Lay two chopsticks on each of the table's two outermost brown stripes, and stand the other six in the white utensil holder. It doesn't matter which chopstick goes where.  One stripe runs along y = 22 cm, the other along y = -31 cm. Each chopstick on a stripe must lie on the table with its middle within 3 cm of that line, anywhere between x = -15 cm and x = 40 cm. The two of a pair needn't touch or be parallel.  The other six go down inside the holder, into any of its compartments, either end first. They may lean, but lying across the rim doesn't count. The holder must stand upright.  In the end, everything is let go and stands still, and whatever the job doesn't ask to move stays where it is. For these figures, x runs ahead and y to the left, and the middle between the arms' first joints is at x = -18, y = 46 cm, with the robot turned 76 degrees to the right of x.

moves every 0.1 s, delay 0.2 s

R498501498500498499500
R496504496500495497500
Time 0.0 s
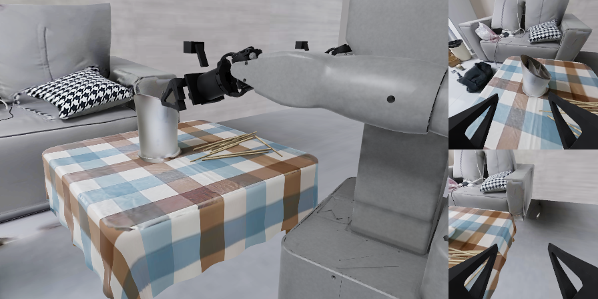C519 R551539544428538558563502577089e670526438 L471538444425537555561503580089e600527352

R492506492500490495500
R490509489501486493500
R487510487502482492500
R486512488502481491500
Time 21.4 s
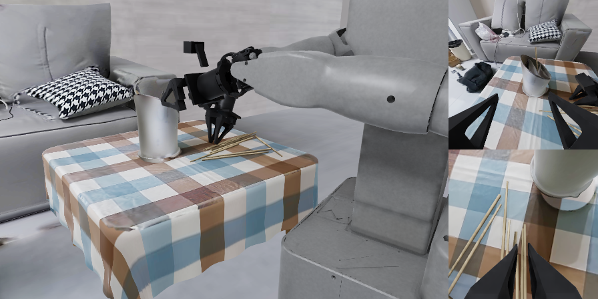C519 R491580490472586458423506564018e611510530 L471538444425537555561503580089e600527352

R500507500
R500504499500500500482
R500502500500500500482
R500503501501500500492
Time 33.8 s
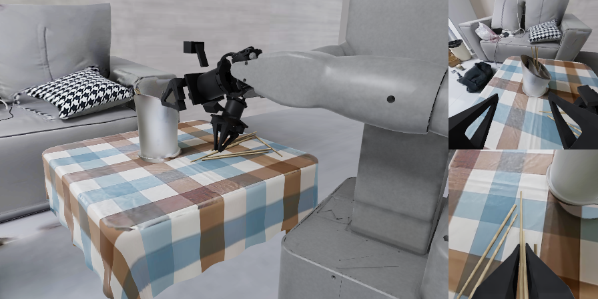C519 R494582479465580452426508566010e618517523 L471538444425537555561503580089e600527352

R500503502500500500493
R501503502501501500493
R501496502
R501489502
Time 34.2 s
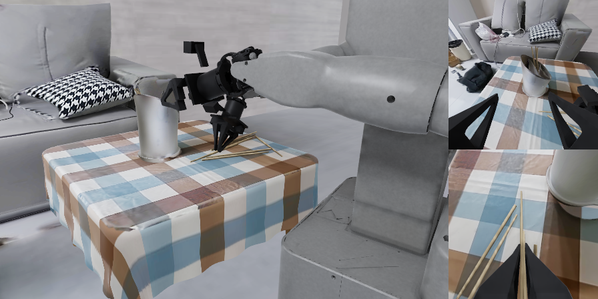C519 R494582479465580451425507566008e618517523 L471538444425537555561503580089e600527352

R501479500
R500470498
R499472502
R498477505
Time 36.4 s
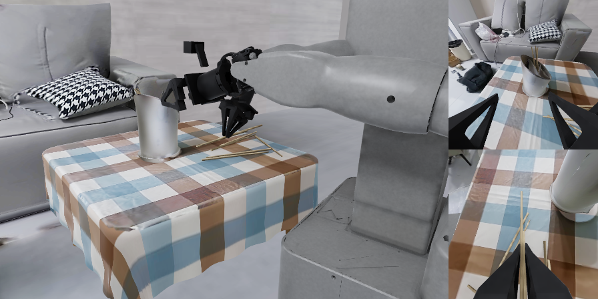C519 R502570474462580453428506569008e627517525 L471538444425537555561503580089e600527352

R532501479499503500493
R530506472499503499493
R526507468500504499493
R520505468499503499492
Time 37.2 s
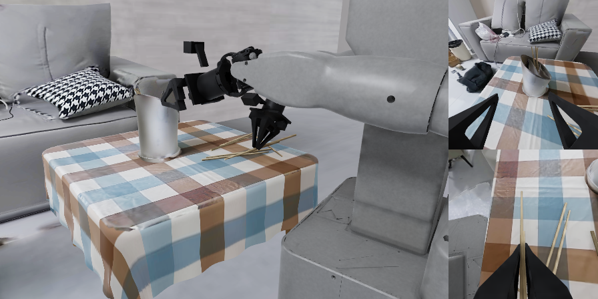C519 R520573457459581458436507576008e645523515 L471538444425537555561503580089e600527352

R511512471
R508511479500502499493
R505508487
R504509490
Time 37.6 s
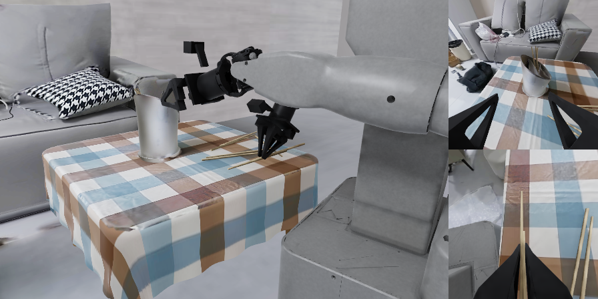C519 R523575445457580458438507578008e647526507 L471538444425537555561503580089e600527352

R503510494e501500500
R503512496e501500501
R504510495
R501508498
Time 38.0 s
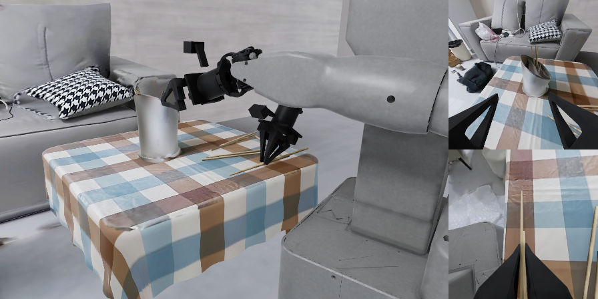C519 R524578442457581459439507579008e648527504 L471538444425537555561503580089e600527352

R501508498
R502509497
R502507498
R501504498500501500514
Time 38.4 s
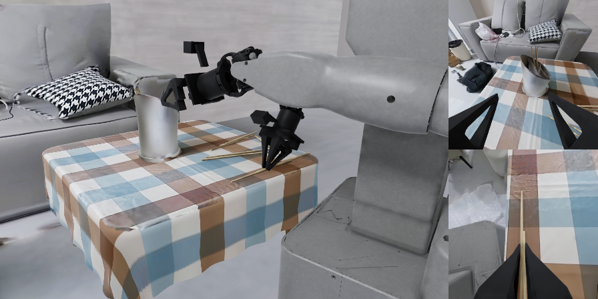C519 R525581441457581459439508579008e648527504 L471538444425537555561503580089e600527352

R501502497499501500511
R502502496499500500509
R502502497
R501502498
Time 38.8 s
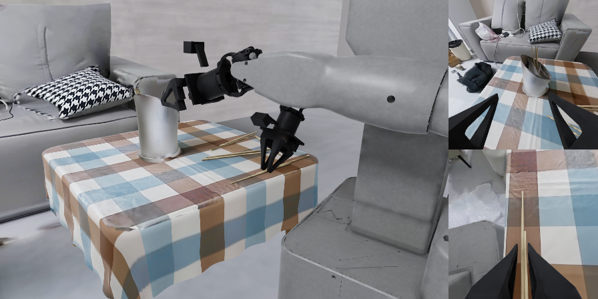C519 R525582441457581459439508579018e649528504 L471538444425537555561503580089e600527352

R501501499
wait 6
R500495499
R500489499
R494482509500498500518
R487476518500497501518
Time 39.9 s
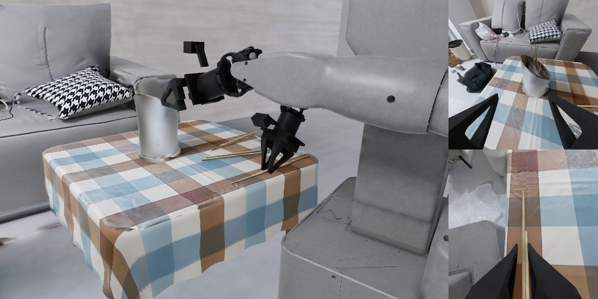C519 R525582441457580459439508579018e648527504 L471538444425537555561503580089e600527352

R479480531502498501512
R474486539503499501500
R477492537501498500500
R477496536
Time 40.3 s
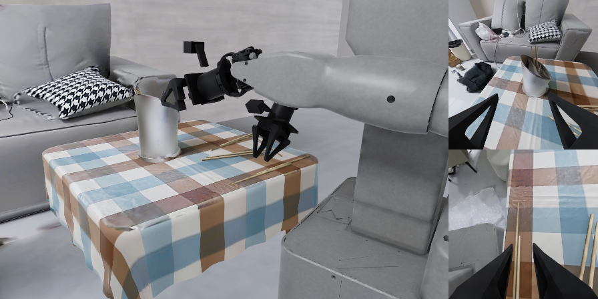C519 R520574444458579456436508576035e644526508 L471538444425537555561503580089e600527352

R477496538501498500500
R476496538e479487525
R482496528
R482496528502499501500
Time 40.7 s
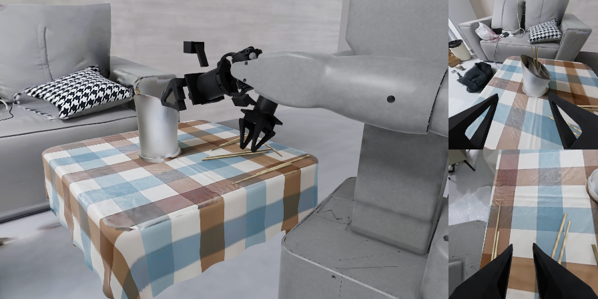C519 R513573456460580454434510574036e637523516 L471538444425537555561503580089e600527352

R482497528
R479498533501498500500
R481496528
R481495528501499501500
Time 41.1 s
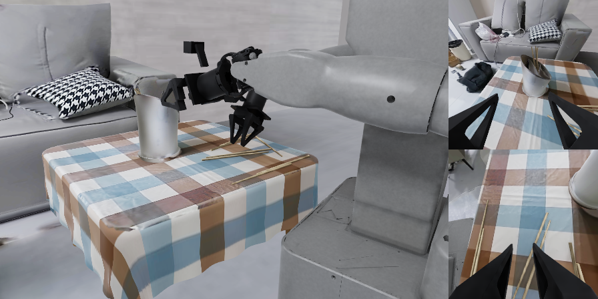C519 R507572466461580454432509573036e632519522 L471538444425537555561503580089e600527352

R481498528500498500500
R481500529
R483498525502499501500
R487501517
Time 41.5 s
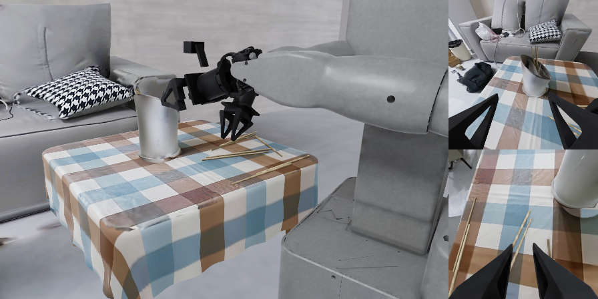C519 R500572476462580453430509571036e626516526 L471538444425537555561503580089e600527352

R490506514
R492508512
R494507510
R494504507
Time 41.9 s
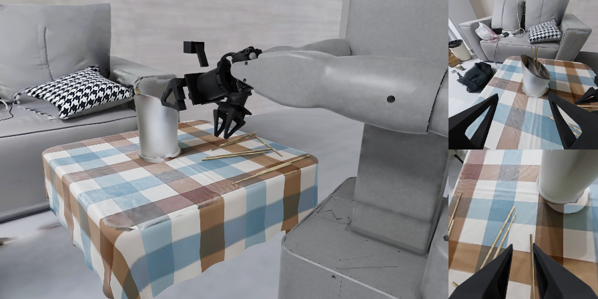C519 R496574484462580454430508571036e623514528 L471538444425537555561503580089e600527352

R495504504
R496505502
R498506501
R498507501
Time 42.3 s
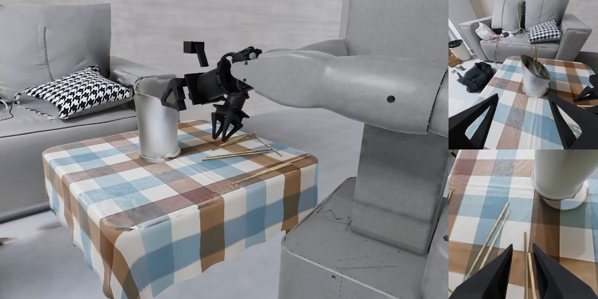C519 R495576486462580454430508571036e621514528 L471538444425537555561503580089e600527352

R498505501
R499502501
hold
hold
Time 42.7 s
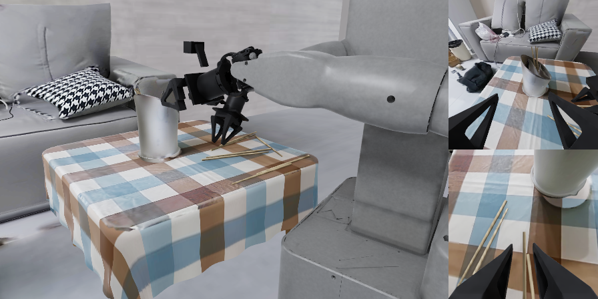C519 R494579487462580454430508571036e620515527 L471538444425537555561503580089e600527352

hold
R498502501
R498505501
R498508501
R498509500
R499509500
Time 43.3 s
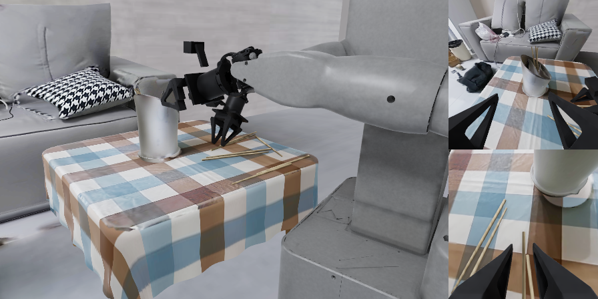C519 R494580487462580454430508571036e620515527 L471538444425537555561503580089e600527352

R500508499
R500505500500500500465
R499502500500500500465
R500502501500500499478
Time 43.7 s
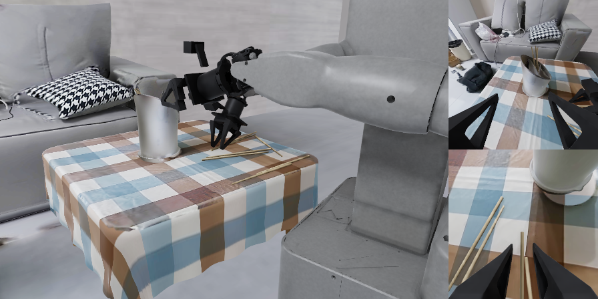C519 R493583487462580454430508571029e619515526 L471538444425537555561503580089e600527352

R500502503501500500495
R500502502501500500495
R500503502501500499495
R500495502
R501488502
R501478501
R499469501
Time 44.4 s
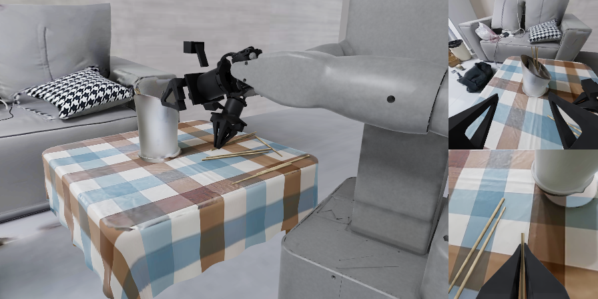C519 R493582486463580453429508570006e619515526 L471538444425537555561503580089e600527352

R499472502
R498478506
R499488504
R500494501
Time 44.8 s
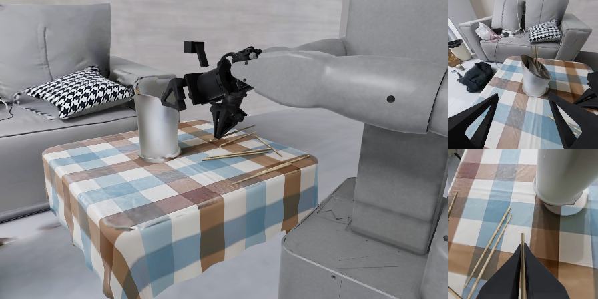C519 R493574485463580453429508570006e619514528 L471538444425537555561503580089e600527352

R500497501
R500497501
R499498501
R499498501
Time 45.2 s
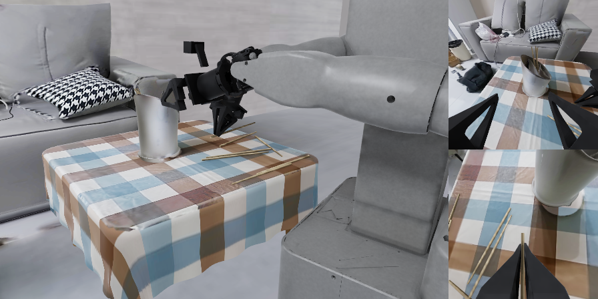C519 R493572485463580453429508570006e619513529 L471538444425537555561503580089e600527352

hold
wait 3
R497495500498501502495
R494490499496502504495
R488481497492503507495
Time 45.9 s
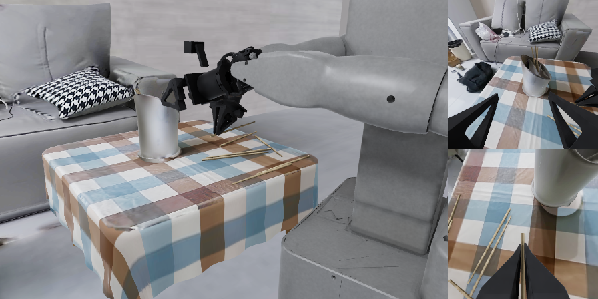C519 R493571486463580453429508570006e619513529 L471538444425537555561503580089e600527352

R486477493489503509495
R483472490487503511495
R480469490486504513495
R479467490485504513495
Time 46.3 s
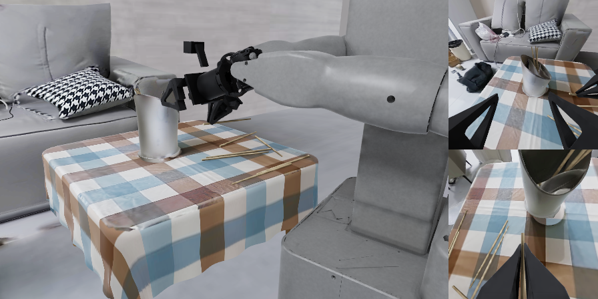C519 R487562487453570446432509572006e620514528 L471538444425537555561503580089e600527352

R478466486484504513495
R478466486484504513495
R478467488484504513495
R478467488484504513495
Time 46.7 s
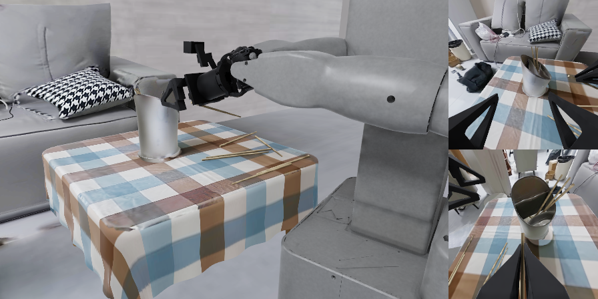C519 R479547485438548438434511574006e621517523 L471538444425537555561503580089e600527352

R477468489485504513495
R477467489485504513495
R477466489484504512495e485514467
R477465490484505512495e483513465
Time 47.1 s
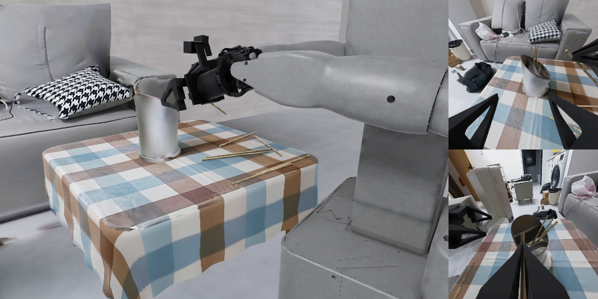C519 R470531483428521434436515575006e618521515 L471538444425537555561503580089e600527352

R477466487483505513495
R477466486484504513495
R477466488484504513495
R476468491484504513495
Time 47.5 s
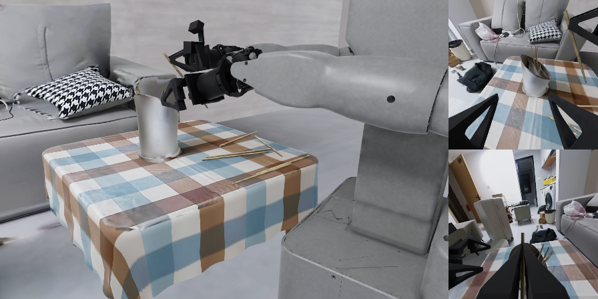C519 R461516481422494438438519576006e611525504 L471538444425537555561503580089e600527352

R475472490484504513495
R477491488486504511495
R480502488488503510495
R487522492492502506495
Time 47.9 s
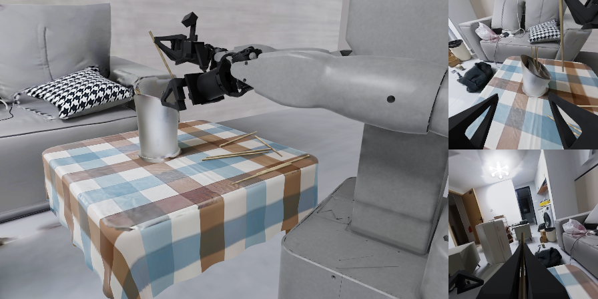C519 R452504479422467446438524575006e602527493 L471538444425537555561503580089e600527352

R492535495495502503495
R496526497
R499529500
R502531500
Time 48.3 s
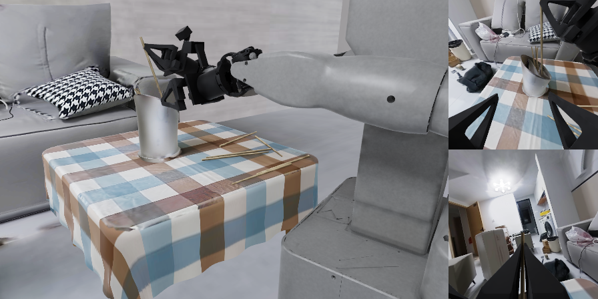C519 R447510476425455452438526574006e595526484 L471538444425537555561503580089e600527352

R501532500
R500530500e496498503
R500522498e496497504
R500518497
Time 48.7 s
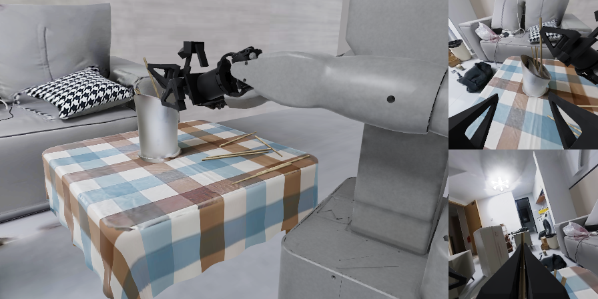C519 R448523478424455453439527574006e594526484 L471538444425537555561503580089e600527352

R500514500
R499511500
R499508498
R499506498
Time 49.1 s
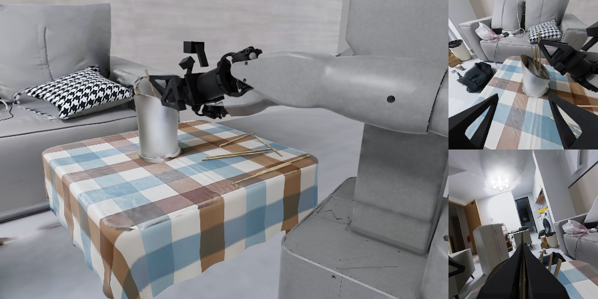C519 R448530477424456453438526574006e593525485 L471538444425537555561503580089e600527352

R499506499e497498505
R499507499e497497506
R499508498
R499507500
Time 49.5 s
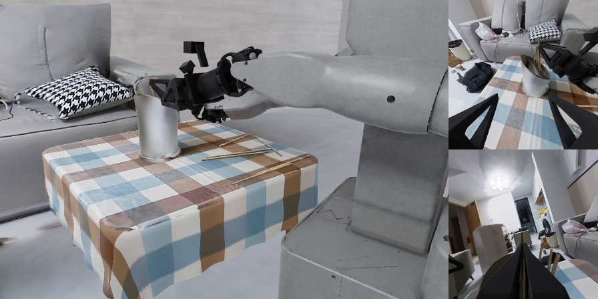C519 R448532477424455453438527574006e592525484 L471538444425537555561503580089e600527352

R500504499500500500514
R500502499500500500514
R500500499500500500512
hold
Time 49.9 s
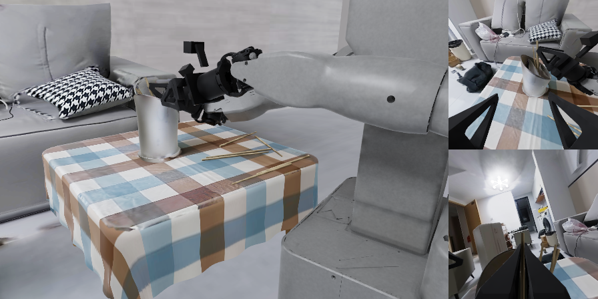C519 R448534476424455453438527574012e591524485 L471538444425537555561503580089e600527352

hold
R500501498
hold
hold
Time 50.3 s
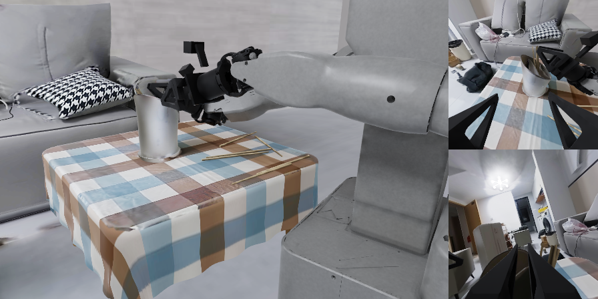C519 R448534476424455453438527574018e591525486 L471538444425537555561503580089e600527352

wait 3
R503501501502499499500
R506502503504499497500
R511500508508497494500
R518501516511496491500
R523505520514496489519
R525508520515496489519
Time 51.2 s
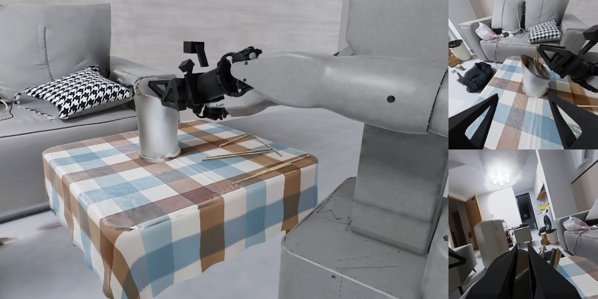C519 R449532477424462448437525574018e595525490 L471538444425537555561503580089e600527352

R526513515515495488511
R525516512515495488500
R524518510516495488500
R523518509516495489500
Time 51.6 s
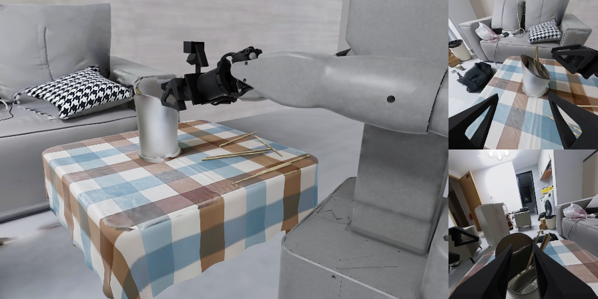C519 R459536483423486438436520574035e606525503 L471538444425537555561503580089e600527352

R522517510515495489500
R522517511515495489500
R523518510516495488500
R523517511516495488500
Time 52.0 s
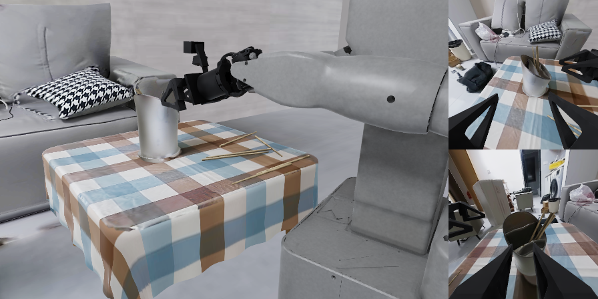C519 R468544484428511432433516573035e614522513 L471538444425537555561503580089e600527352

R522517511515495489500
R522517511515495489500
R522517510515495489500
R522516510515495489500
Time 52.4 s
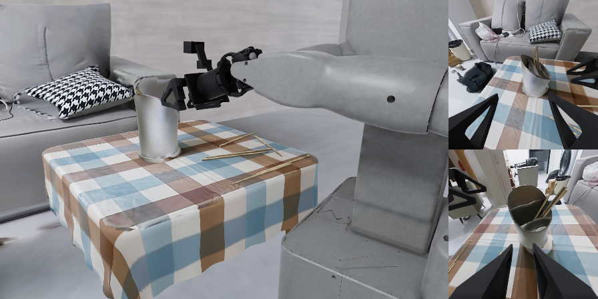C519 R476552487437537432430512571035e619518522 L471538444425537555561503580089e600527352

R522516510516495489500
R522516511516495489500e503490514
R522515510515495489500e501490512
R521516508514495489500
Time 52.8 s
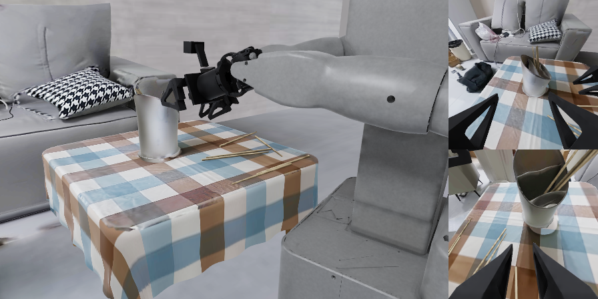C519 R486560490450560438427508568035e620513529 L471538444425537555561503580089e600527352

R521518508514495489500
R517517510514496490500
R510509508509498494500
R506509505505499497500
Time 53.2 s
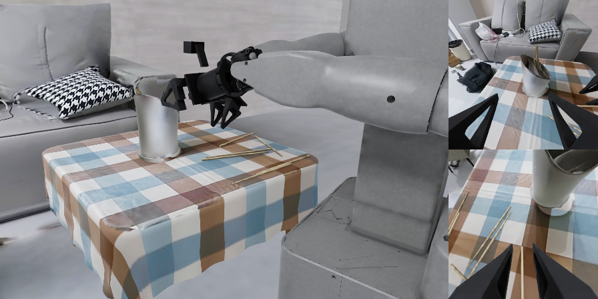C519 R494568492465578449423507564035e620510534 L471538444425537555561503580089e600527352

R505512503504499498500
R506515503504499497500
R505513502503499497500
R502508504
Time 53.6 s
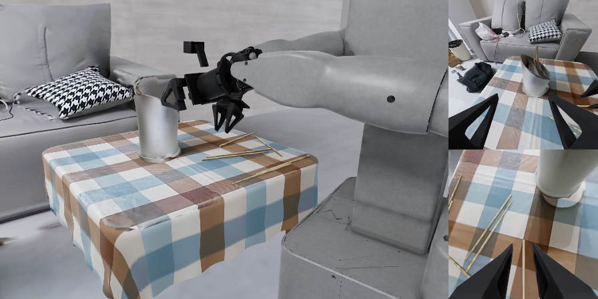C519 R497571493469583454422506562035e619508535 L471538444425537555561503580089e600527352

R500506503
R500507502
R501509501
R501509500
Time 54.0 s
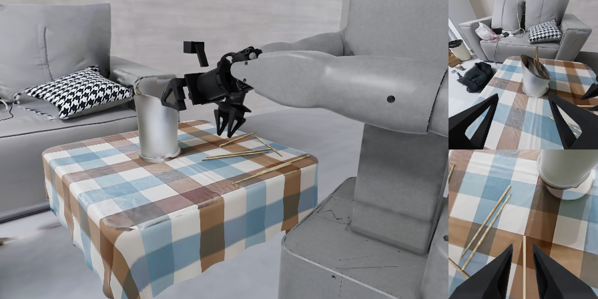C519 R499576495472585456422506562035e619508535 L471538444425537555561503580089e600527352

R500507499
R500504498
R501503498
R501502498
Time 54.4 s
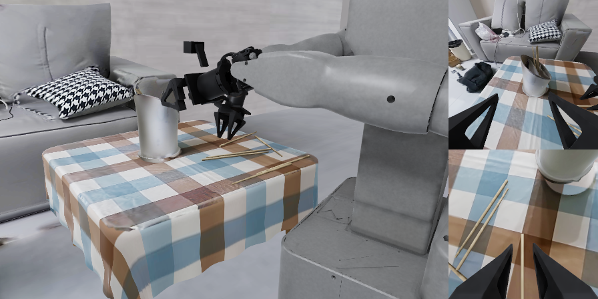C519 R499578496472586457422506563035e619508535 L471538444425537555561503580089e600527352

R501502498
R501502498
R501502499
R501502499
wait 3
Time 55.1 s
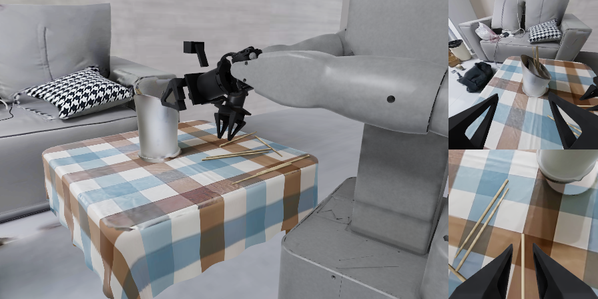C519 R499578495472586457422506562035e619509534 L471538444425537555561503580089e600527352

hold
R500507500
R500514500
R501515499
R502510498
R500503499500500499465
R500502500500500499465
